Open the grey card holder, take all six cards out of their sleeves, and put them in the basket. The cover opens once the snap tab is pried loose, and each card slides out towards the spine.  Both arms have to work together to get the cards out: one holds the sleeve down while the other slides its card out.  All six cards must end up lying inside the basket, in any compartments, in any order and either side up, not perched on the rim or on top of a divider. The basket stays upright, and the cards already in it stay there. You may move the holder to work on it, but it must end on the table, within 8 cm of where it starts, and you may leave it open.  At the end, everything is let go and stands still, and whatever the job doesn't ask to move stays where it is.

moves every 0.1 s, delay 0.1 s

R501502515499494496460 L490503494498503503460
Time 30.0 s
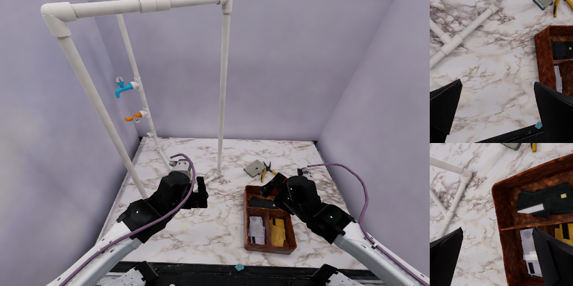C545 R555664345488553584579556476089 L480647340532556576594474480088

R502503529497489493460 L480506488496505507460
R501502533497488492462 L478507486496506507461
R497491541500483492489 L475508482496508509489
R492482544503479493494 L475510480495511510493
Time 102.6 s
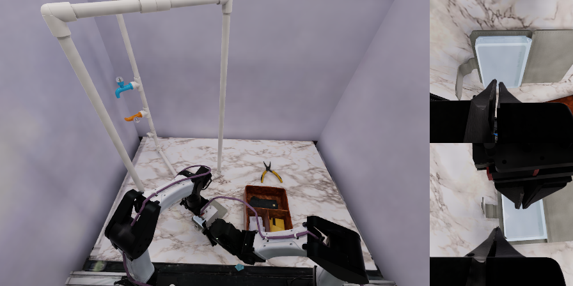C545 R490701325434546560569505572000 L483699336505600499563497577000

L497500498
hold
L501498502
L502498502
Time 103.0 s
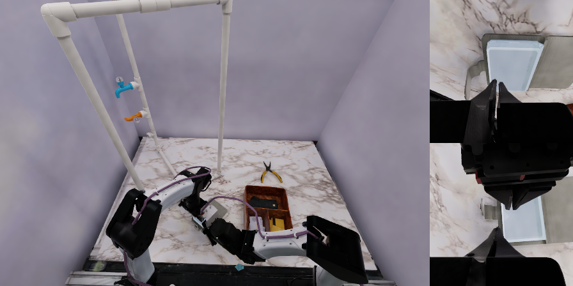C545 R490700325434546560569504573000 L481699334502600497563502578000

L502498502
L502498502
L502498502
L502498502
L502499502
L502499502
L502498502
L501499502
L502499502
L501499502
L501499502
L501499502
R502502501500501500500 L500500501501501499500
R504504502500503500500 L499501501501503499500
R506506504500504500500 L498503500500504499500
R506506504500504500500 L498503499500504499500
R506504503501504500500 L498502497
R506504503500504500500 L498502497
R506504502500503500500 L498502496
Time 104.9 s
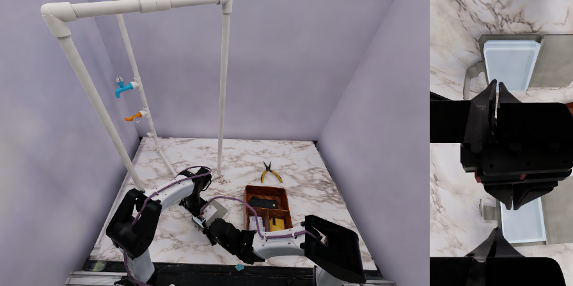C545 R490701326434545560569504572000 L481699335502600498565500576000

R506504502 L497503496
R506504501 L498502496
R507505501 L498502496
R506505500 L497502497
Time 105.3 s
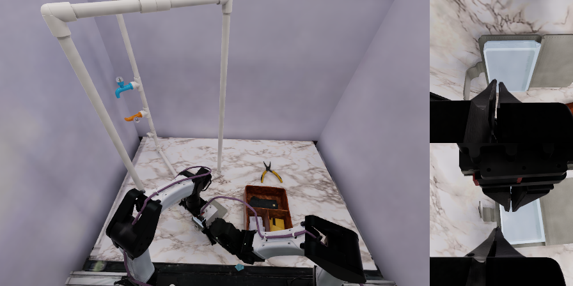C545 R490701326435544561570504572000 L481700335502600497566500575000

R506506500 L498501498
R504504499
R502502499
hold
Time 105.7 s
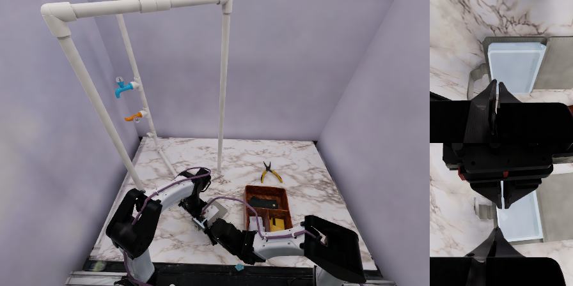C545 R491702326436545562571504570000 L481700334502600497566501575000

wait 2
R500503499 L500501500
R500505499 L500504500
R500507500 L500506500
R500508500 L500507501
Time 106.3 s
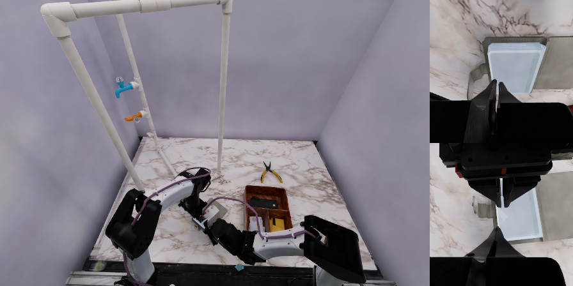C545 R491702326436545562571504570000 L480700334502600497566501575000

R499509500 L501508501
R499508500 L501509501
R498505500 L501508500
R498502500 L500507500
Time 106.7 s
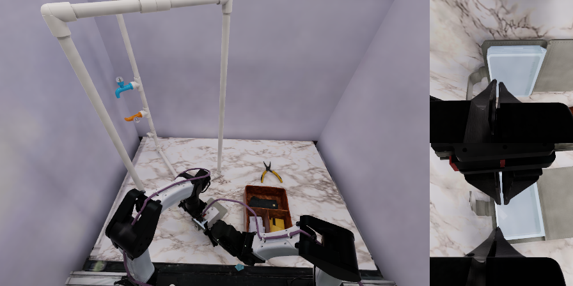C545 R492705326436546562571504570000 L480702334503600498566500575000

R499502500 L500506500
L500505499
L500505499
L500505499
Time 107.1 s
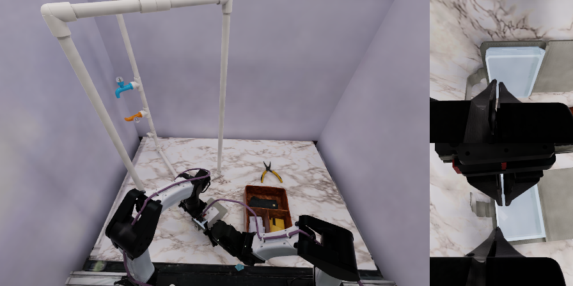C545 R491705326436545562571504570000 L481702335503600498566499575000

L500505499
L500505499
L500504499
R501502499 L500503499
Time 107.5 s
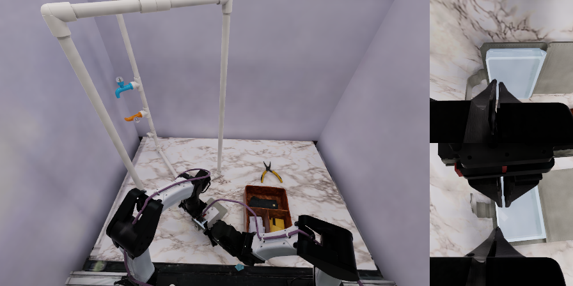C545 R491705327436544562571504570000 L480703335502600498566500575000

R501502499
R501502499
R501502499
hold
R501502499
R501502499
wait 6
R508514496498499494500 L499502499500500501500
R516527492496499489500 L498503498499500502500
R517530491495499488500 L497504498
R517529492495499488500 L496505498
R517529492495499488500 L495506497499500503500
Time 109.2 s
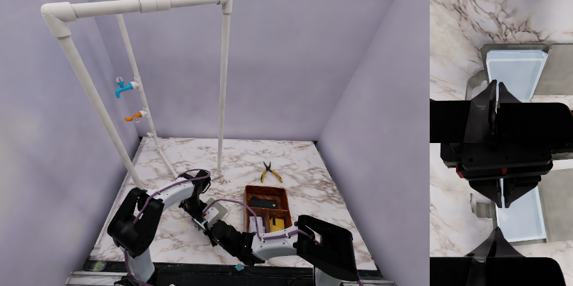C545 R491705327436544562571505570000 L480703334502600497566501575000

R517529492495499488500 L501503506501500502500
R517529492495499488500 L506501512503500500500
R517529492495499488500 L508500514503500500500
R517528492495499488500 L510500518503500500500
R517529492495499488500 L512500521504500500500
R517529492496499488500 L509500519504500500500
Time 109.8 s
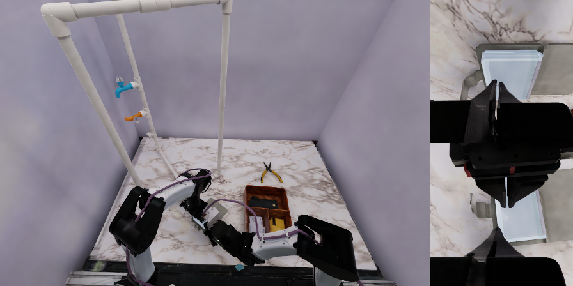C545 R491705327436544562571505570000 L482703336503600497566501575000

R517529492496499488500 L509500518504500500500
R517528492496499488500 L508500517505500501500
R517529492495499488500 L510500519505501501500
R517529492495499488500 L510500519505501501500
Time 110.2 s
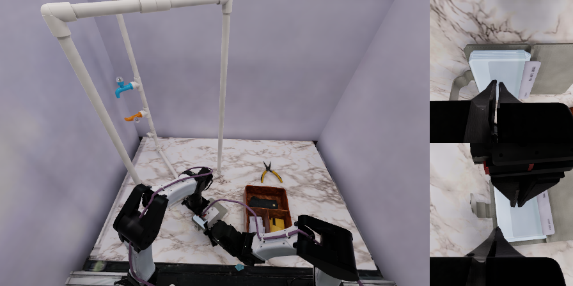C545 R491705327436544562571505570000 L484703338504600497566500575000

R517529492495499488500 L510500520505501501500
R517529492495499488500 L509500519505501501500
R517529492495499488500 L507501516505501501500
R517529492495499488500 L505501513505500502500
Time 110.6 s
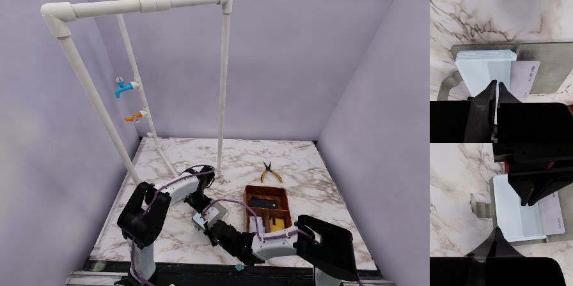C545 R491705327436544562571505570000 L486703341505600497566499575000

R517528492495499488500 L504501512504500502500
R517528492495499488500 L504501512504500502500
R517528492496499488500 L504501512505500502500
R518529492496499488500 L503501511504500502500
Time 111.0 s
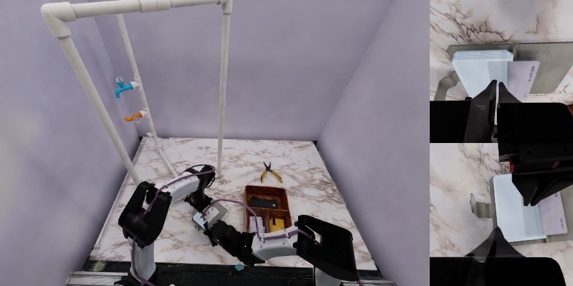C545 R491705327436544562571505570000 L486703341505600497566499575000

R518528492496499488500 L503500510504500502500
R517529492495499488500 L503500511504500502500
R517529492495499487500 L503500511504500502500
R517529492495499487500 L503501510504500502500
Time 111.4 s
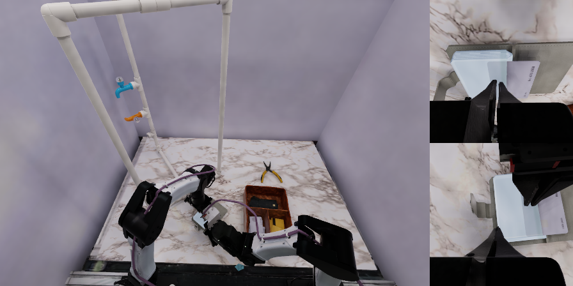C545 R491705327435544562571505570000 L486703341505600497566499575000

R517528492495499487500 L502495507502499502500
R517529492495499487500 L502489504500498502500
R517529492495499487500 L502482504
R517529492495499487500 L502475505502498501500
R517529492495499487500 L505478507501499502540
R517529492495499487500 L506484509501499502540
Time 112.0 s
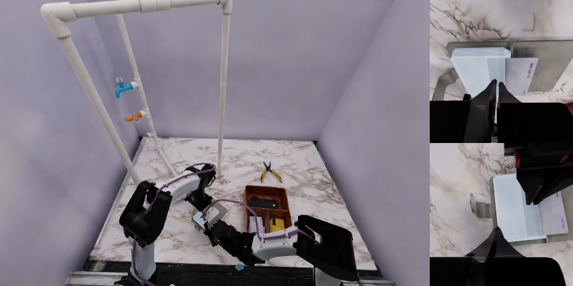C545 R491705327435544562571505570000 L487702342505600497566500575003

R517528492495499487500 L507488509501499502540
R517529492495499487500 L506495508499499503531
R517529492495499487500 L505498506498499504527
R517529492495499487500 L505497507498499505517
